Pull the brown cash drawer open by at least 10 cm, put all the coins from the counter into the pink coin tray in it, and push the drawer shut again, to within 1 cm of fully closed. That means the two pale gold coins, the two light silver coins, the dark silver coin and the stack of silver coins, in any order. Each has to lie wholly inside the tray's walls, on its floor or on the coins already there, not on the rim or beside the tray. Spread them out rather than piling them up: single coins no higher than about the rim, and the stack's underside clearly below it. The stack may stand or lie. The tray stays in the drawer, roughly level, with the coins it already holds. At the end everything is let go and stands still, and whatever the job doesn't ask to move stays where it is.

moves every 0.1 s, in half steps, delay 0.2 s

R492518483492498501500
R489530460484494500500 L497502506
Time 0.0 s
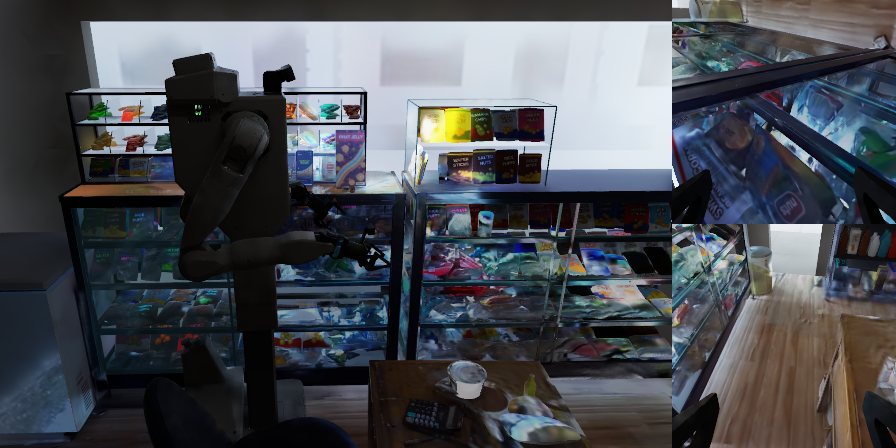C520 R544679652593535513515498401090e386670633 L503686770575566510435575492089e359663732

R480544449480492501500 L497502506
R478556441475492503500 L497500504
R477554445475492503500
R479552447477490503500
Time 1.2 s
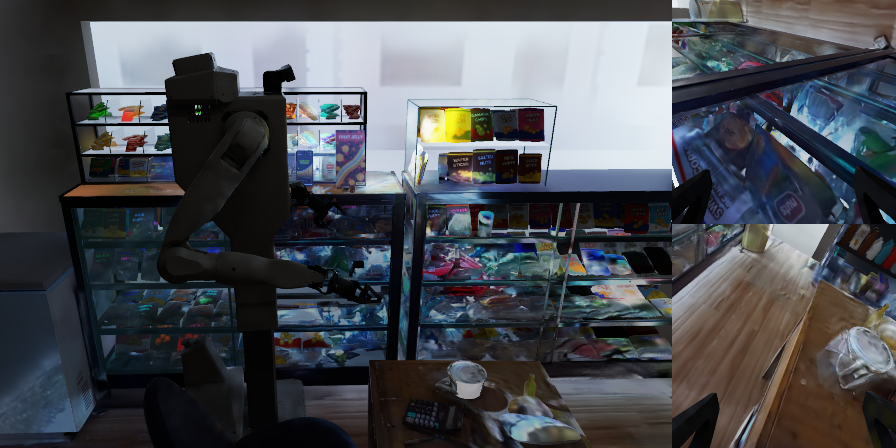C520 R531708624589545512532459415090e378659605 L503686770575566510435575492089e359663732

R480548441477490503500
R482546441475490503500
R482548441475492503500
R479548443478492501500
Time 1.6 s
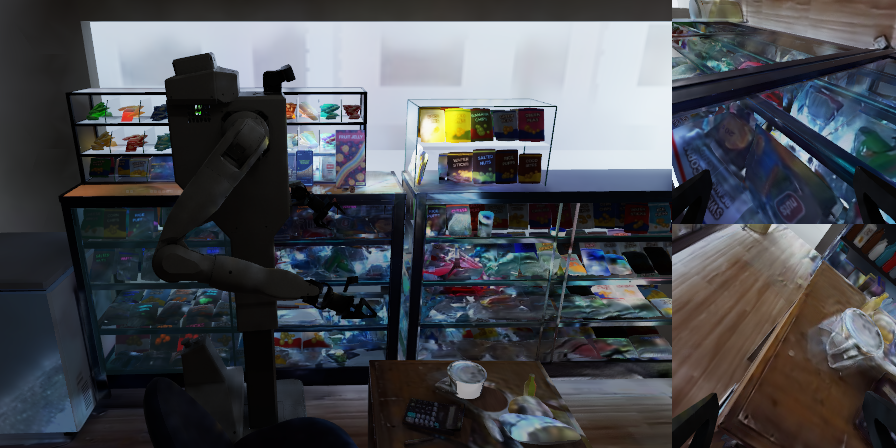C520 R527716615587548511538449423090e377655599 L503686770575566510435575492089e359663732

R479550443478490501500
R480550441477490503500e504492482
R481548443477492503500e506494485
R481548443478492501500
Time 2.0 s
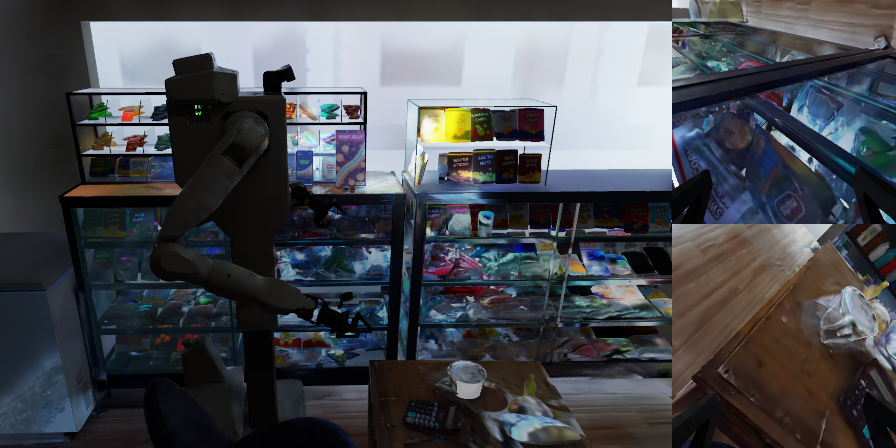C520 R522727602586551508543437436090e378652592 L503686770575566510435575492089e359663732

R481548445478492501500
R479550445477490503500
R481548445477490503500
R481548445479490503500
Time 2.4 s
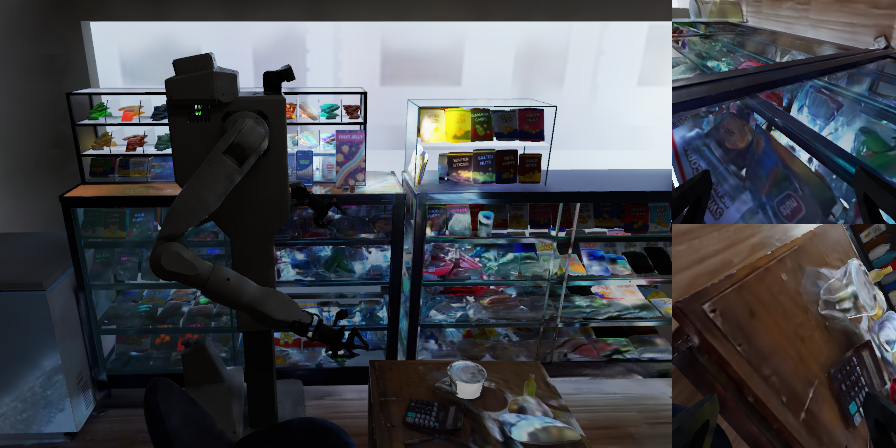C520 R518736593585553504546429446090e379651589 L503686770575566510435575492089e359663732

R483548443477492503500
R483548443478492501500e517504492
R483546447480490501500
R487546448480492501500
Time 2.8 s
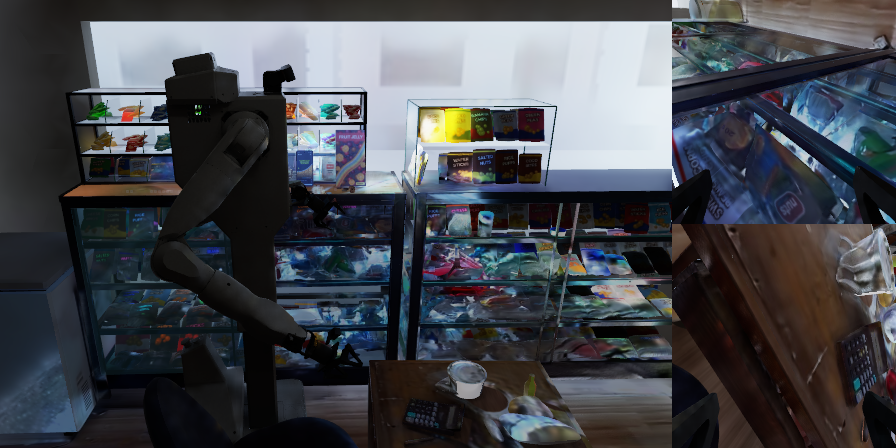C520 R511748581583556501552423462090e382650585 L503686770575566510435575492089e359663732

R489544446478490501500
R491542444478490501500
R491542446480492501500
R494536451482494502500
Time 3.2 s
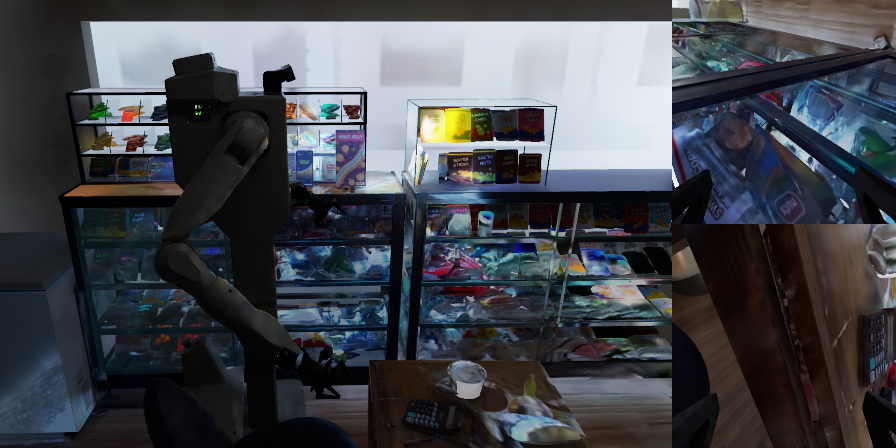C520 R506757571582557497555420477090e385651584 L503686770575566510435575492089e359663732

R497530461486494502500
R500524470488494500500
R503516474490494499500
R505512480492496499500
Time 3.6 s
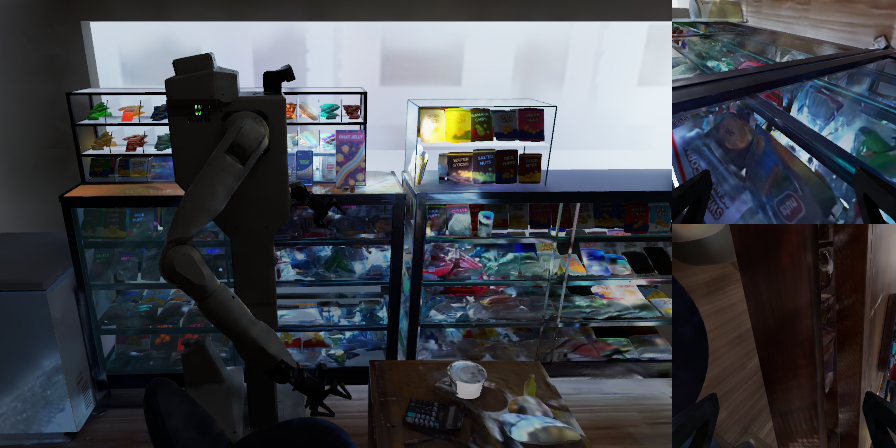C520 R504764564581558494557419486090e388651583 L503686770575566510435575492089e359663732

R504510482494496499500
R506508485494496499500
R506508487494498501500
R508506487
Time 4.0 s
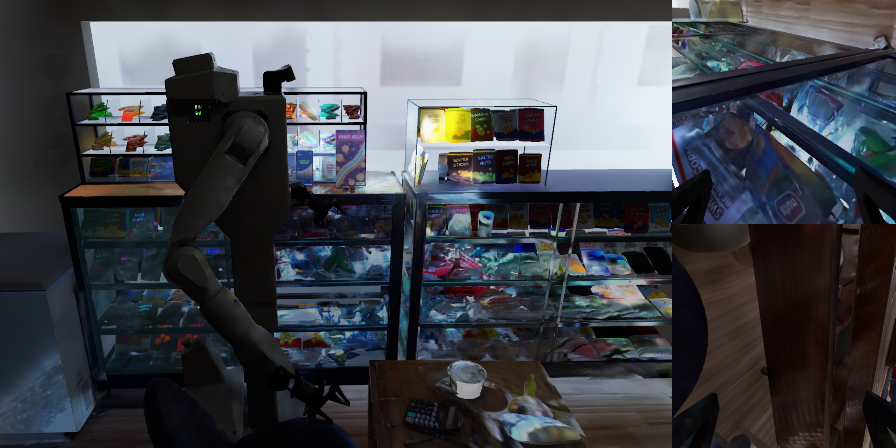C520 R502767561581558494557419491090e390652583 L503686770575566510435575492089e359663732

R508506489496496499500
R506506487494496499500
R507502491
R509498495
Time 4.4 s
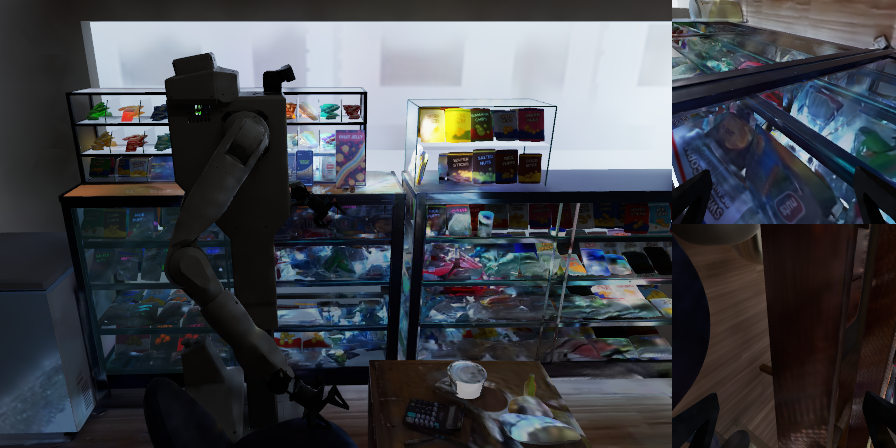C520 R502768559581558493558419494090e391653582 L503686770575566510435575492089e359663732

R510496497
R510496499
R508496497
R504498499
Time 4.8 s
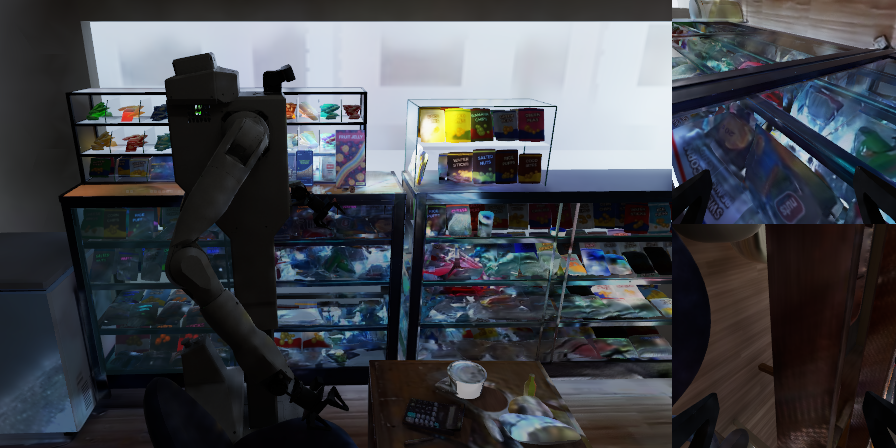C520 R502768559581558493558419495090e392653582 L503686770575566510435575492089e359663732

hold
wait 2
R521508497
R541516497
R559516498
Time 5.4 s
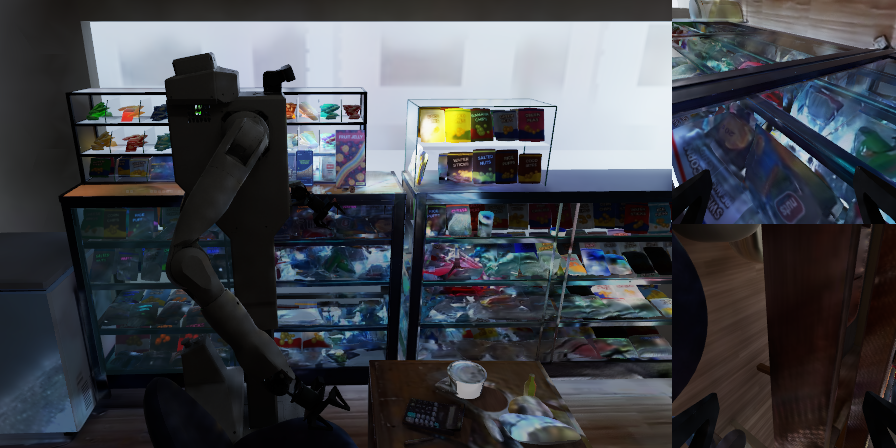C520 R503769558581558492558419496090e394654583 L503686770575566510435575492089e359663732

R567514499502498498500
R555516499
R540516499
R528514500
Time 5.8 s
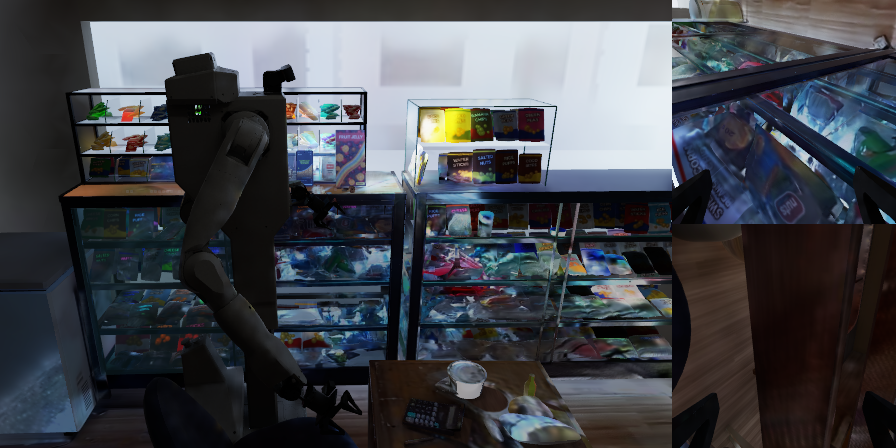C520 R516772557582557494557418496090e403658584 L503686770575566510435575492089e359663732

R520514503
R514516504
R515516506
R519516507
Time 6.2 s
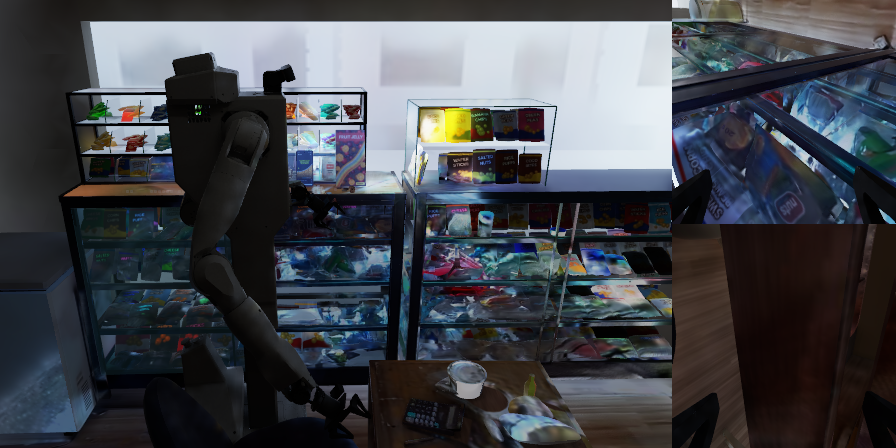C520 R519774556581558493558418496090e409661585 L503686770575566510435575492089e359663732

R520514505
R520514505
R520514505
R515516506
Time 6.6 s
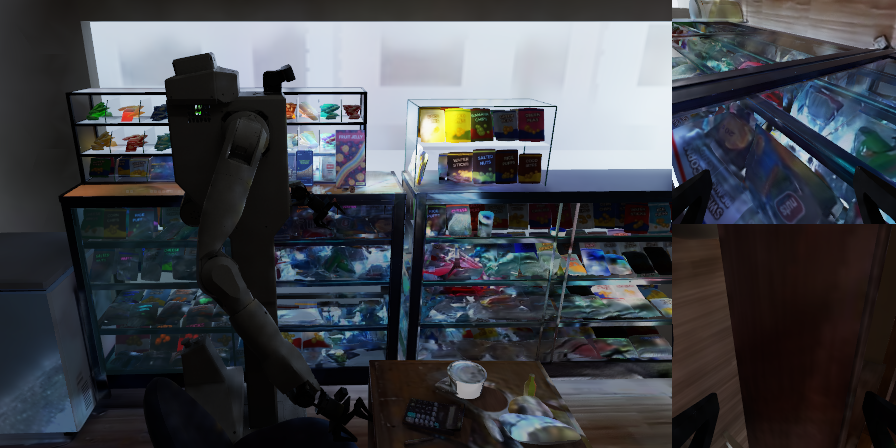C520 R522777556581558493558418496090e414663587 L503686770575566510435575492089e359663732

R513514506
R501516506
R495516507
R483514508501498506500
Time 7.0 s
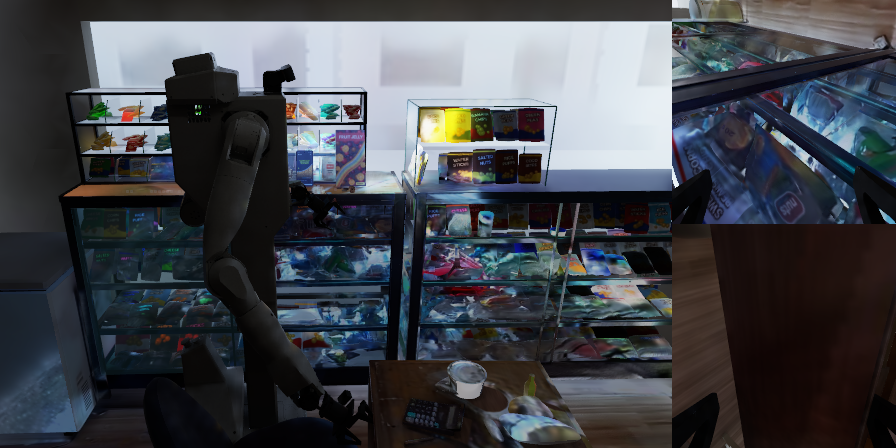C520 R525779556581558493558418496090e417664588 L503686770575566510435575492089e359663732

R475514509502498514500
R467512508501500520500
R459508507501500520500
R451508506503500523500
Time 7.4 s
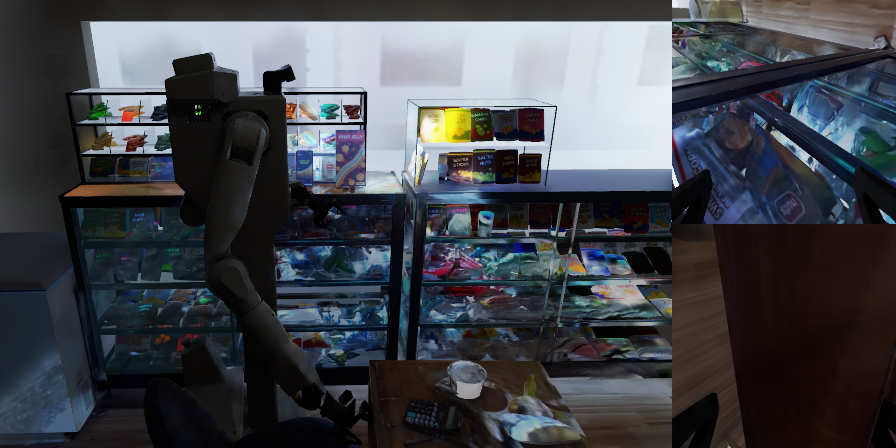C520 R524780557578563494563422497090e416663587 L503686770575566510435575492089e359663732

R449508501503500523500
R437508502502500531500
R427508505501500538500
R417508505502500543500
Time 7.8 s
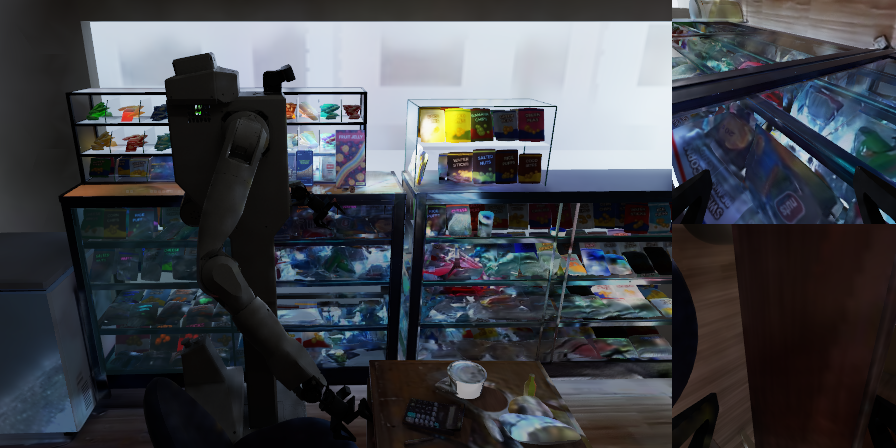C520 R519778558567574495574433495090e411659582 L503686770575566510435575492089e359663732

R413506505502500543500
R407508504504500535500
R402512505503500527500
R394516506502500518500
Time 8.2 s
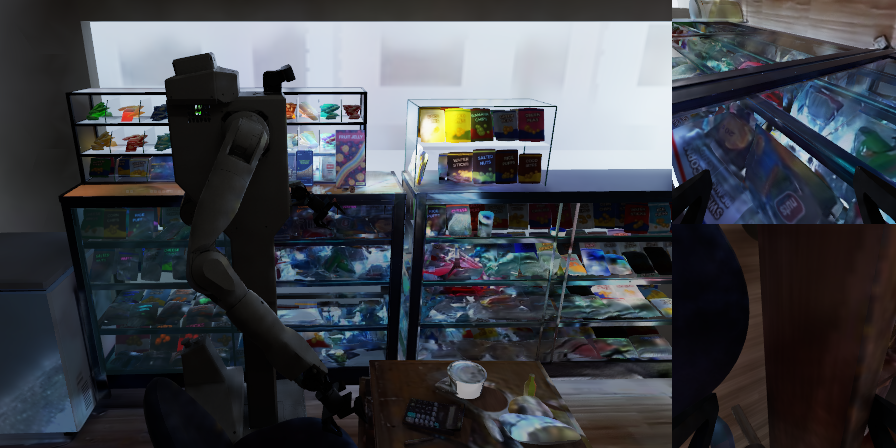C520 R510776558551586497586449495090e406654577 L503686770575566510435575492089e359663732

R388516506500500514500
R382518507500500512500
R380518508500500512500
R382518507500502512500
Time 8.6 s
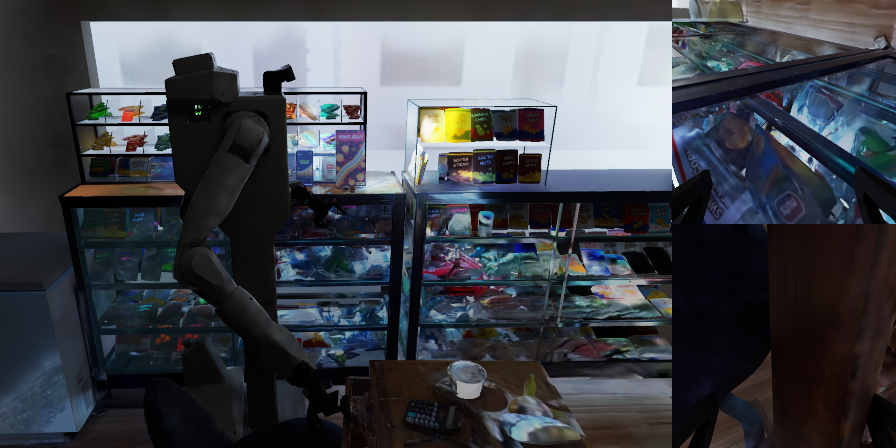C520 R497776559548588497588452495090e398649575 L503686770575566510435575492089e359663732

R384518507500502512500
R410518506501502510500
R417518505501502510500
R419518505501502510500e474480495
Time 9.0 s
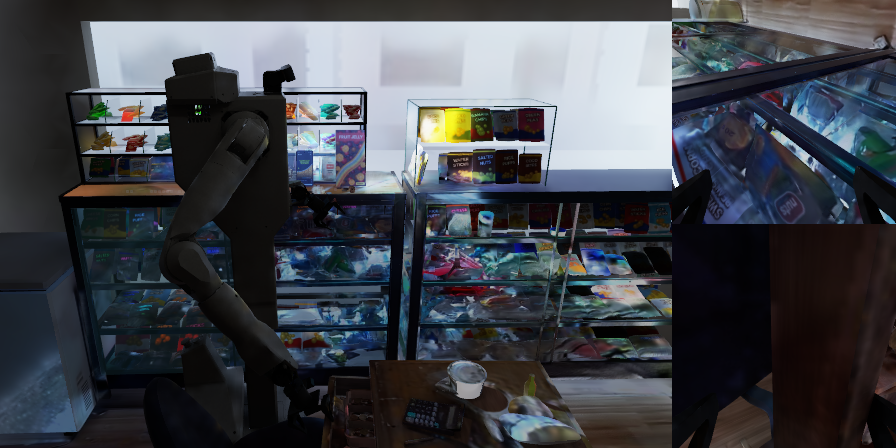C520 R483776560546589497588454496090e390644573 L503686770575566510435575492089e359663732

R420516508501502510500e474478495
R431514505503502510500
R437514506503502510500
R439514504501502510500
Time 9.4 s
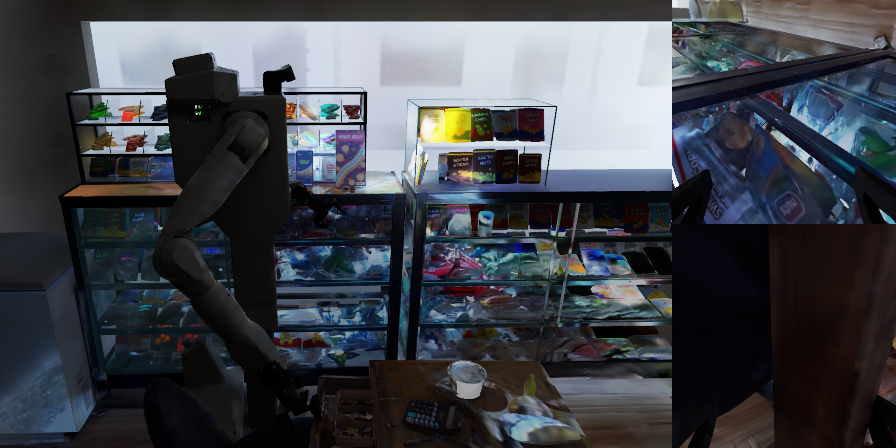C520 R477776560546589497589454495090e387642573 L503686770575566510435575492089e359663732

R443514505501500510500
R445514505501502510500
R445514505501502510500
R447514505501502510500
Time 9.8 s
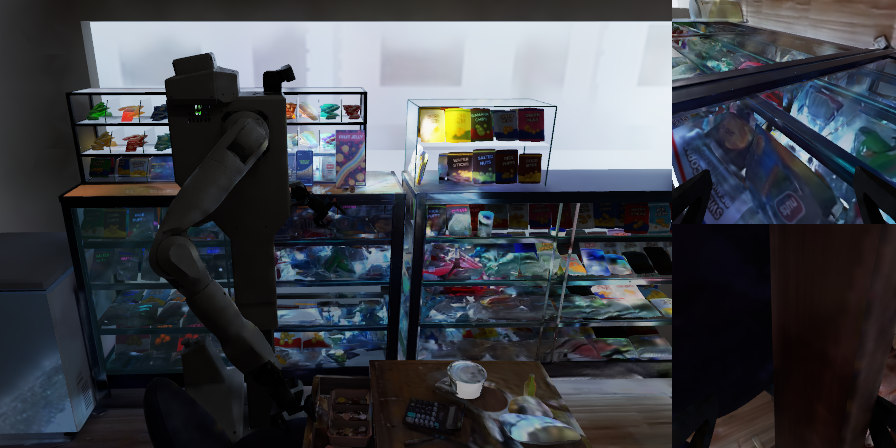C520 R473776561545589497589454495090e385640573 L503686770575566510435575492089e359663732

R445514505501502508500
R449514505501502508500
R455516504501502510500
R461514505501502510500
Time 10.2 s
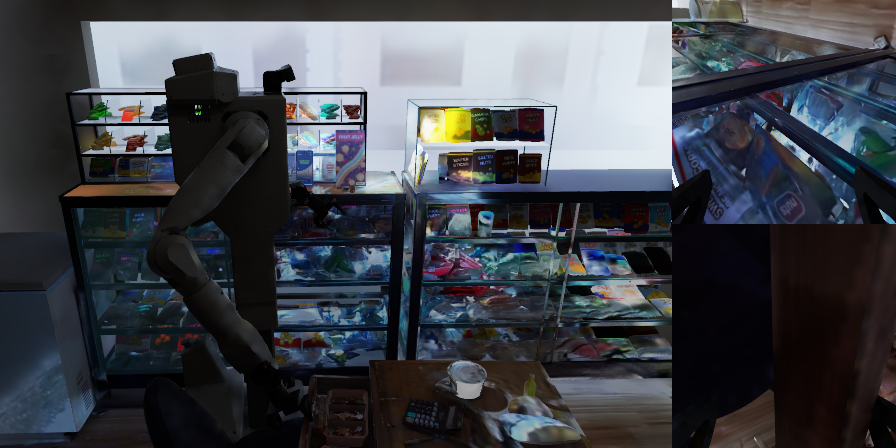C520 R470776561545589497589455495090e383639573 L503686770575566510435575492089e359663732

R463514505501502508500
R463514503501502508500
R463514503501502508500
R467512504501500508500
R467512504501500508500
R467512504501502508500
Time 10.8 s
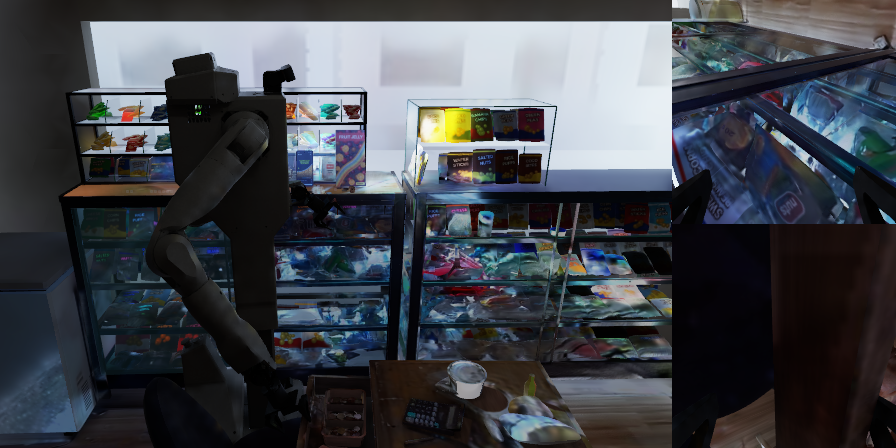C520 R469776561545589497589455495090e382638572 L503686770575566510435575492089e359663732

R469512504501502508500
R469486504501500508500
R471460504501500508500
R477420503
R490394499
R508380519500498500500
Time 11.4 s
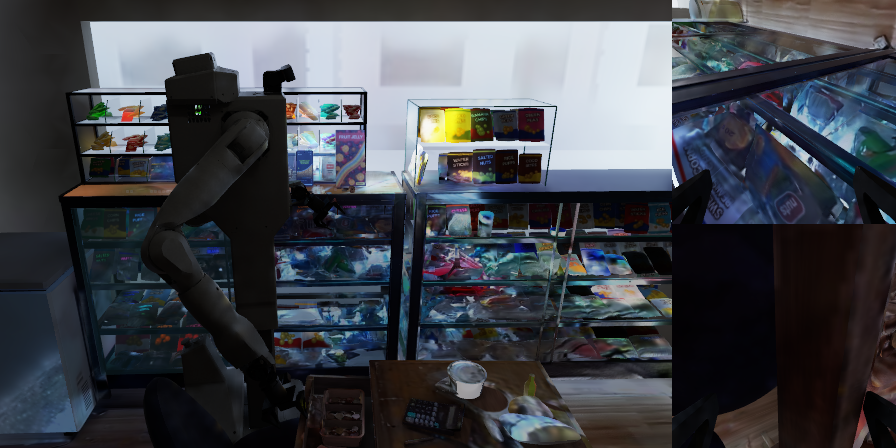C520 R463768563539592498592461494090e377633571 L503686770575566510435575492089e359663732

R525372538502494500500e380524628
R536382579504492503500e388550649
R538378610507488507500e408546633
R540388610505488509495e431542614
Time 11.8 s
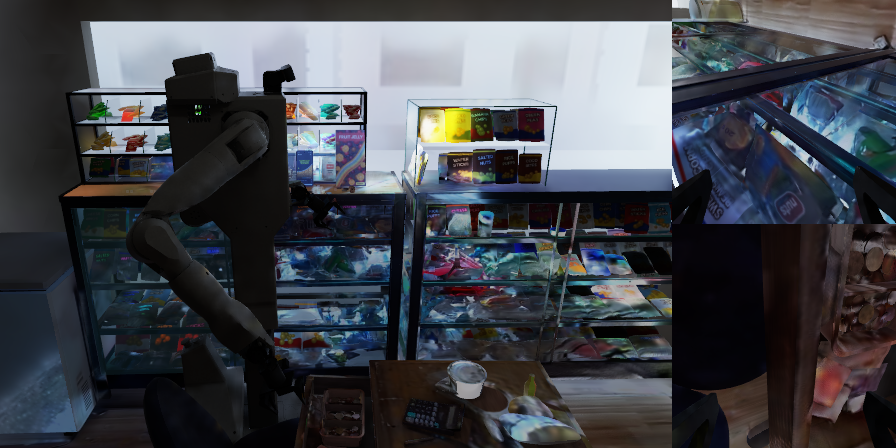C520 R467756564539592499592461496090e369629575 L503686770575566510435575492089e359663732

R545398605505488507495e454540593
R549416589504490503500e477536570
R548444581506492499500
R542460566504492501500
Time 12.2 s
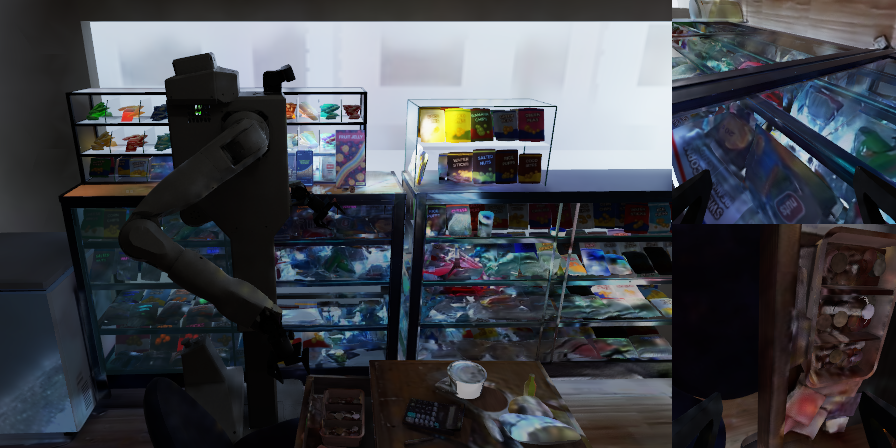C520 R471740582531595504595469502085e361635588 L503686770575566510435575492089e359663732

R539460560502490502500e508532531
R543456558502490500500e509540541
R547458569506494499500
R542458566506494501500
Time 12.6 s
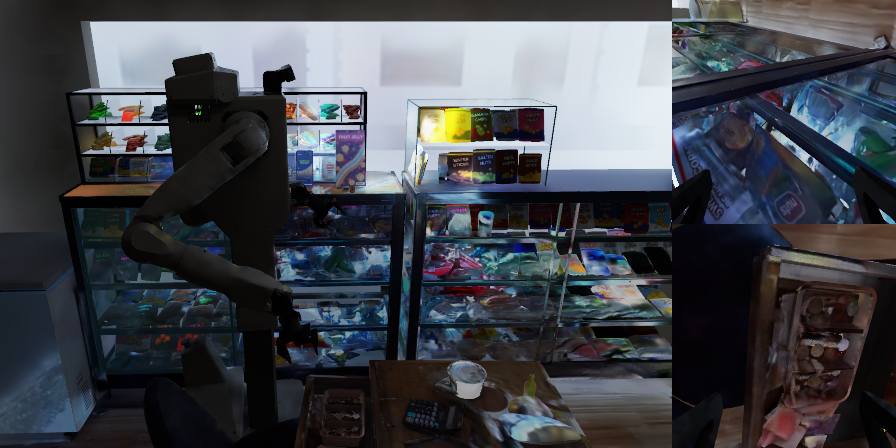C520 R477733596526596509596473508085e362640594 L503686770575566510435575492089e359663732

R540458562504492501494e519532523
R543456560504490501494e522538529
R544458564504492499500
R542460566504492501500
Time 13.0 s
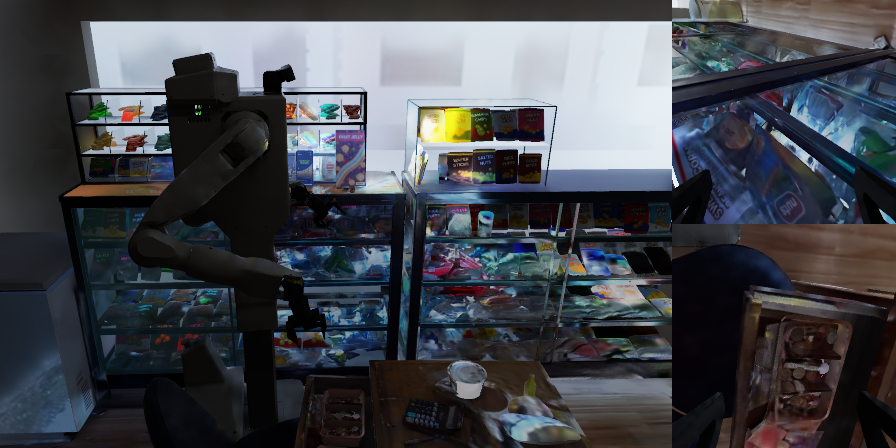C520 R482726608522597513597477512079e365646599 L503686770575566510435575492089e359663732

R540458562504492501500
R543456556504492501500e537534513
R545456558504492501500e540536515
R544456562504492501500
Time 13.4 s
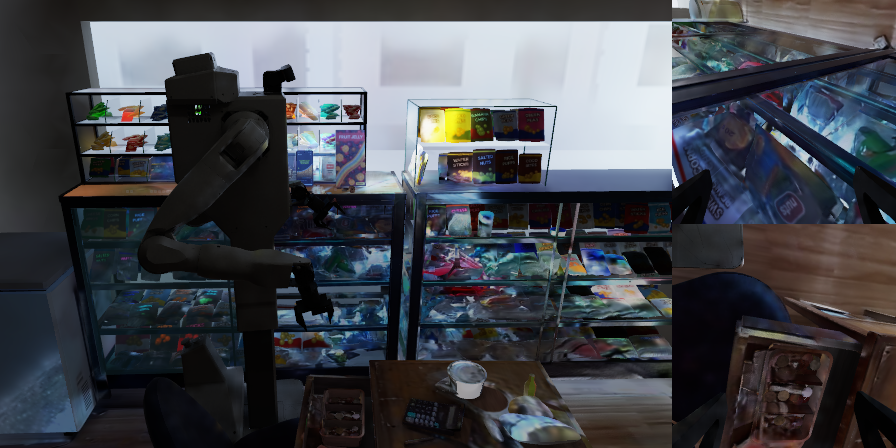C520 R486721618517597516597481517079e370652601 L503686770575566510435575492089e359663732

R542458564504492501500
R543456560504492499494
R543456558502492498494
R543456556502492500500
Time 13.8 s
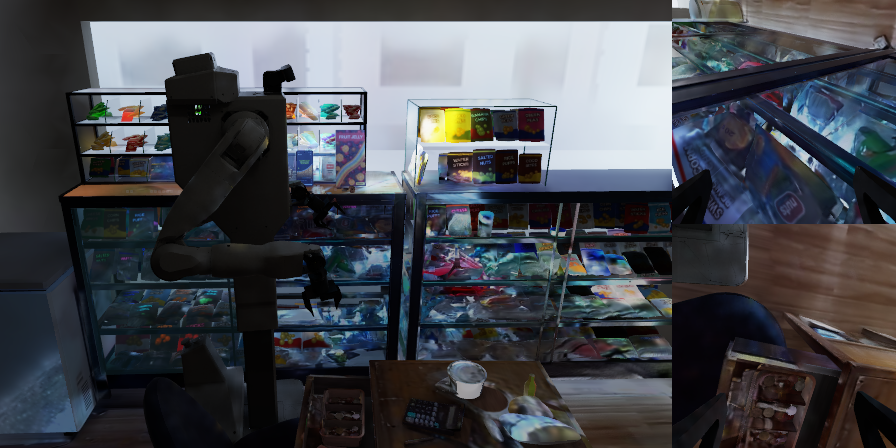C520 R492714631512597520596484521076e378658603 L503686770575566510435575492089e359663732

R543456558504492501500
R545456558504492501500e575520469
R543456560504492501500e580514458
R543454554502490500500
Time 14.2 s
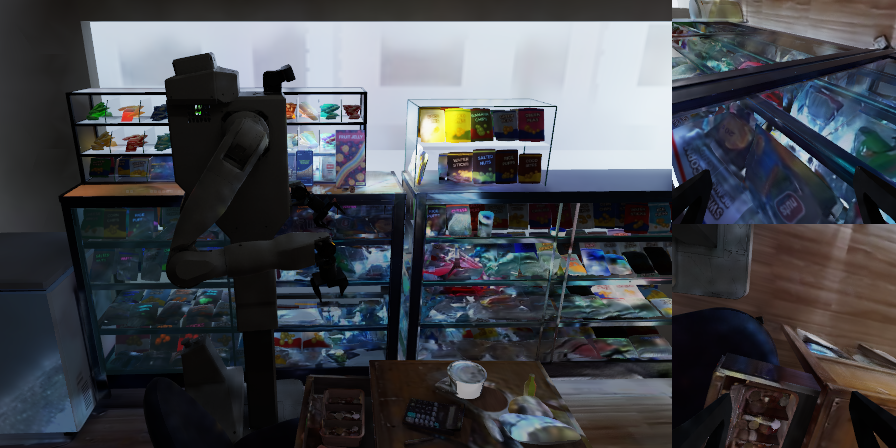C520 R497707646506597523595488527073e391664602 L503686770575566510435575492089e359663732

R544454552502492498500
R543454558504494499500e586512473
R538456565504492501494e596504460
R537454555502490500494
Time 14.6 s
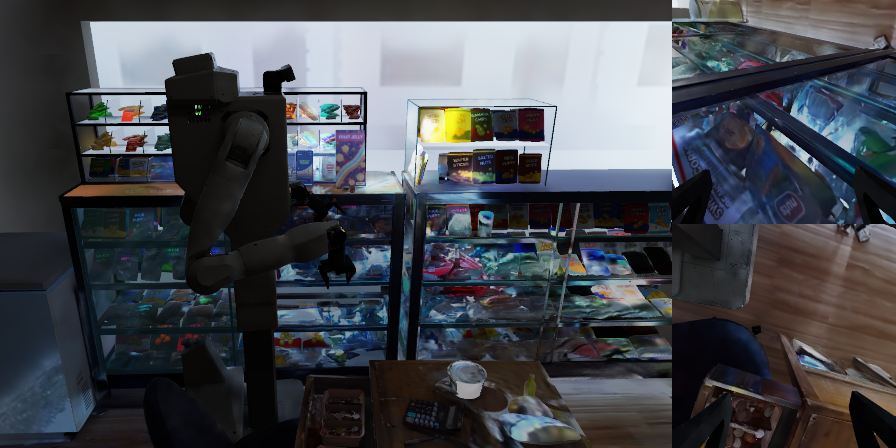C520 R502700658501597525594491532072e406667599 L503686770575566510435575492089e359663732

R546452550502492498500
R543454560504494501500e601502481
R534458567506494503500e609494472
R535454557504492501500e610490474
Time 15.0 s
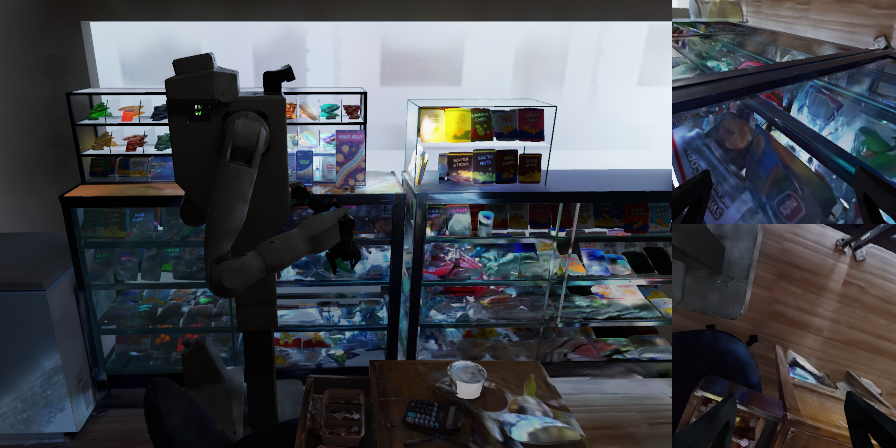C520 R507693668497596527593493536067e420669596 L503686770575566510435575492089e359663732

R546452550502494498500
R543450558502494500500
R532454565504492501500e612482492
R532446579506490503494e634470491
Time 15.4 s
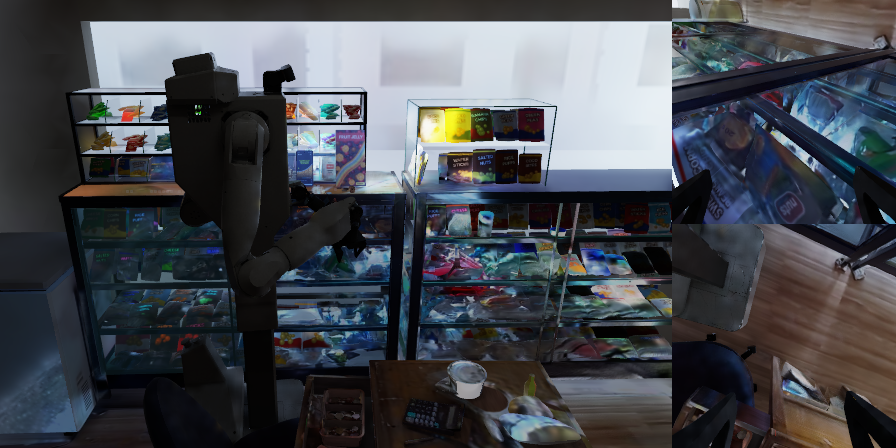C520 R511686681491596528591496542067e441667595 L503686770575566510435575492089e359663732

R544434582504488503494e655460502
R545424601505486505495e671454518
R545412619507484507500e687444535
R541404634509482511500e697434548
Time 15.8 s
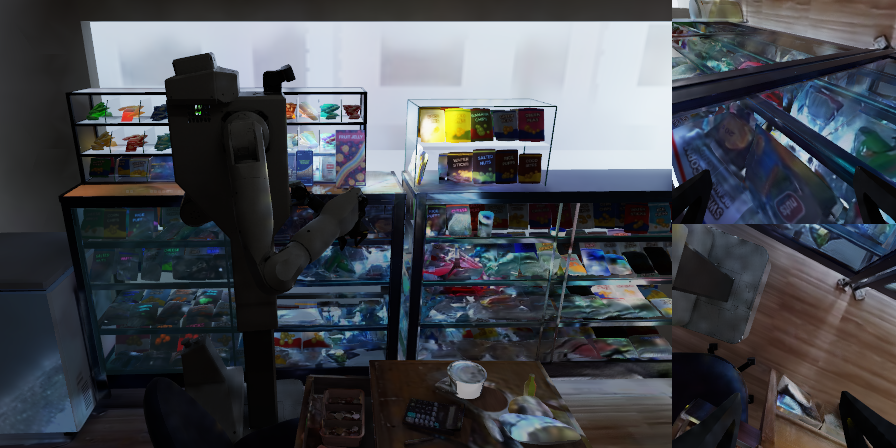C520 R514680691487595530589498546061e456665596 L503686770575566510435575492089e359663732

R534418609507486509500e671432533
R536408622507484509500e672432555
R532394641509480511494e679426578
R529410619507484507494e655428563
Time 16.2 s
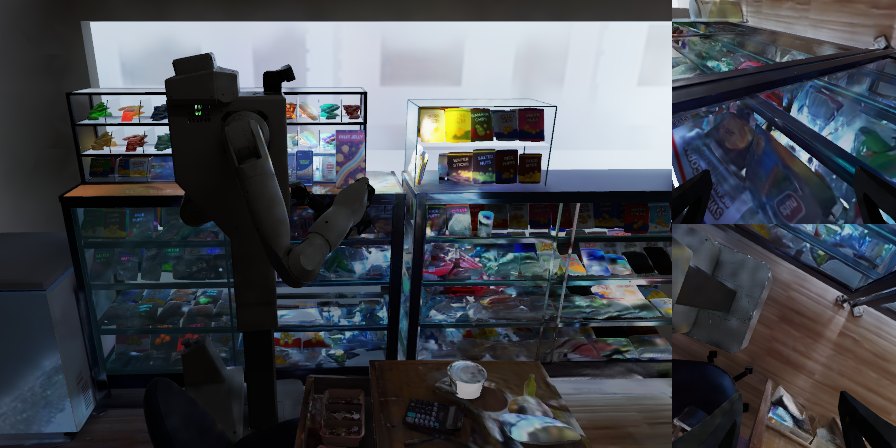C520 R516672704479593531585502552058e475659600 L503686770575566510435575492089e359663732

R523400634509482509500e654426585
R521390646509480511500e653424607
R519406619507484507500e628428583
R515400631507482507500e624426599
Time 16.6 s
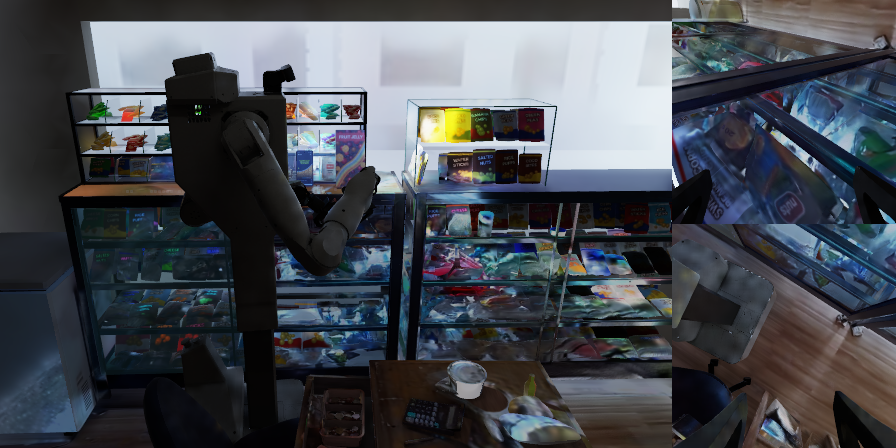C520 R518665716473591532582504558054e489653607 L503686770575566510435575492089e359663732

R512398637507482507500e617424610
R513396645509484507500e607424623
R510408637509486505494e590428615
R506422622507486505494e573434604
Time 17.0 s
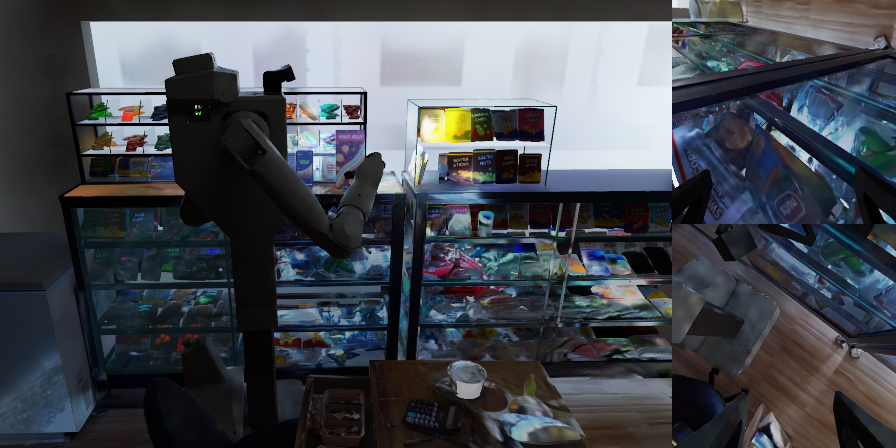C520 R519651736463587532575508565052e506643624 L503686770575566510435575492089e359663732

R505438601508488503500e557442586
R507456586508490503500
R506468575506492503500
R502480575505492505500e526460562
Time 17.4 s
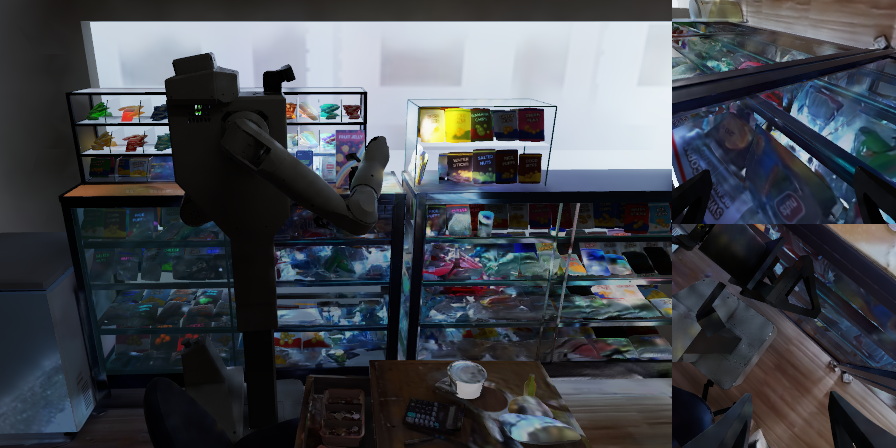C520 R520641754459585533570507571048e516634638 L503686770575566510435575492089e359663732

R496486580505490505500e528452560
R504486577504492503500
R510482574506496501500
R501488551504496501500e518462535
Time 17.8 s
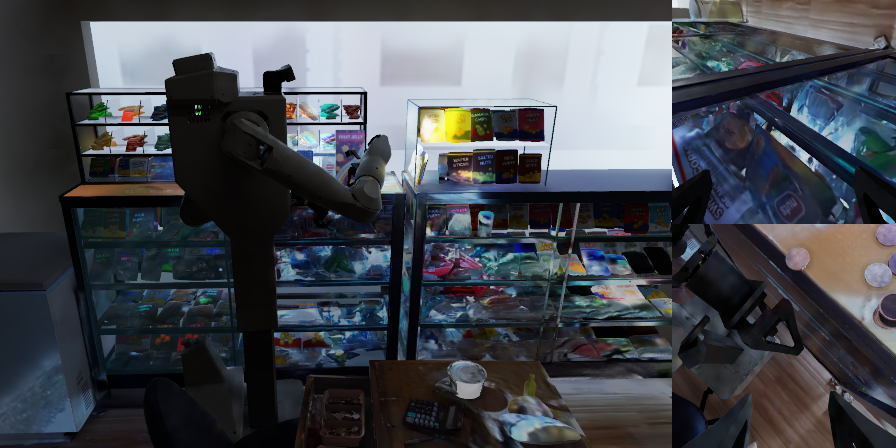C520 R520642769452582530565511575048e520628650 L503686770575566510435575492089e359663732

R497496542e519458521
R510500532
R516496534
R502500531
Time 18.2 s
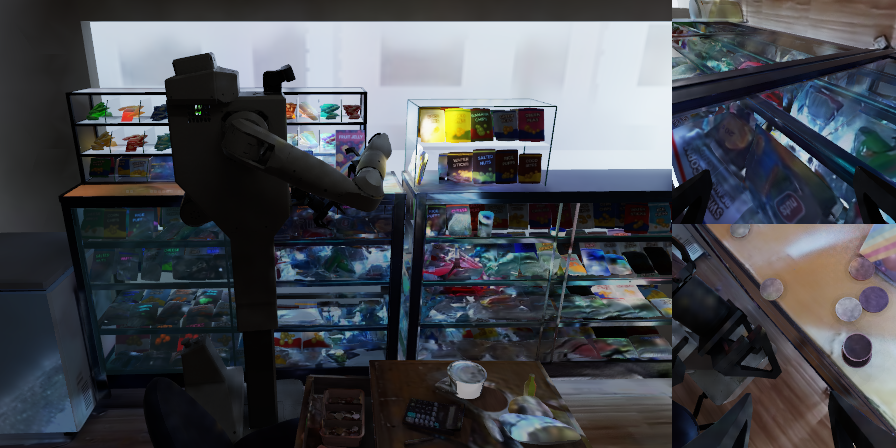C520 R519643777450581530564512576048e522623658 L503686770575566510435575492089e359663732

R498498528e513472512
R501498522e515466506
R506494517
R508492517
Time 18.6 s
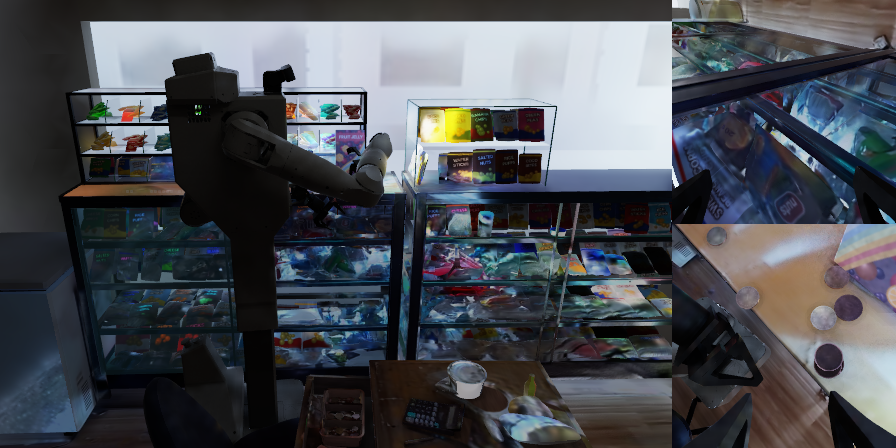C520 R519644781450582530564511576048e523621661 L503686770575566510435575492089e359663732

R502498518
R500496518e509478507
R500494514e510478501
R505490507
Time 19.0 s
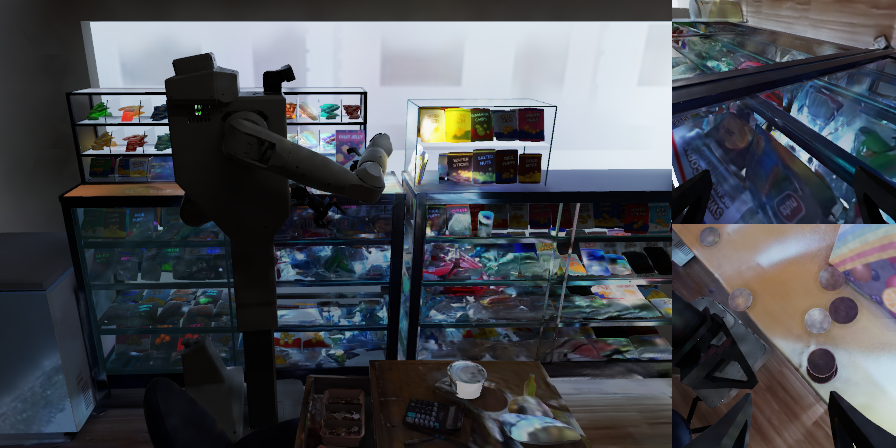C520 R519645784450581530564511576048e524618662 L503686770575566510435575492089e359663732

R505492505
R504494503
R502494502
R499496504
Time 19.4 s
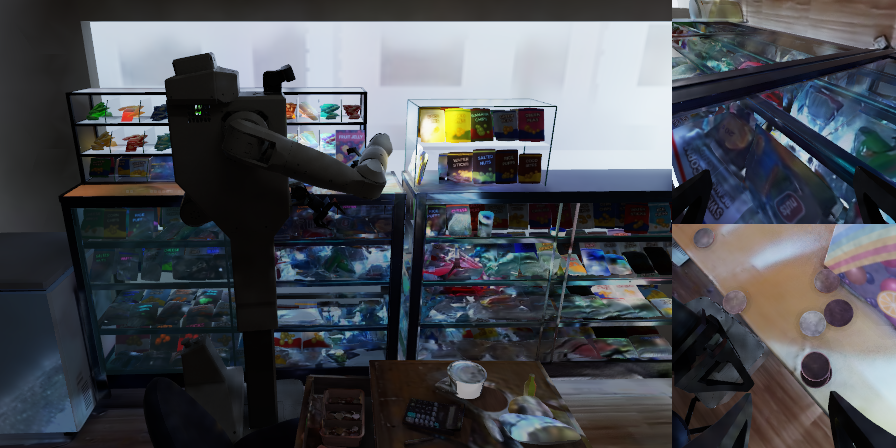C520 R520644784451582531564510576048e524616664 L503686770575566510435575492089e359663732

R500496502
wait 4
R495512522
R489524537
R487520535
R487522522
R492532515
R494536513e497502508
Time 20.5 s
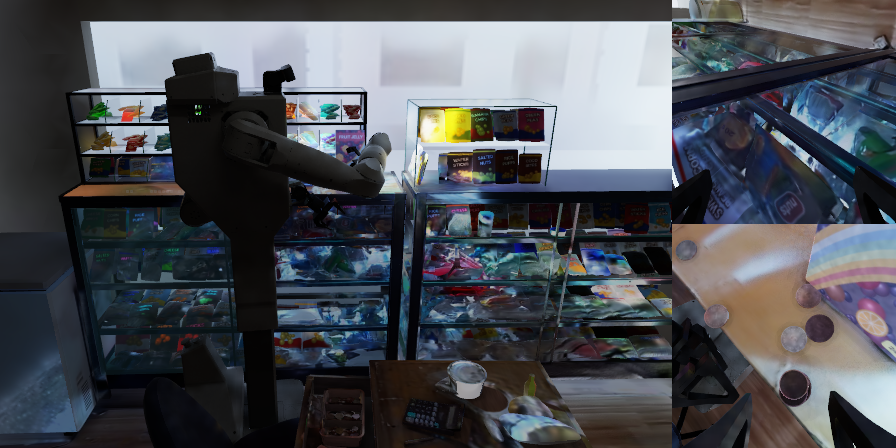C520 R518645790451581532564508576048e523616667 L503686770575566510435575492089e359663732

R495528507e501496504
R498518502
R500512502
R501510504
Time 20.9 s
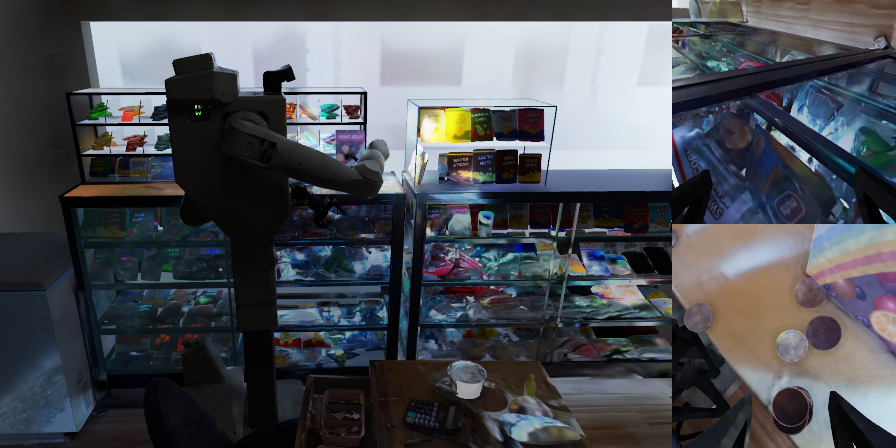C520 R517653791451582530564510576048e522618669 L503686770575566510435575492089e359663732

R500514502
R498516502
R498516500
R498512500
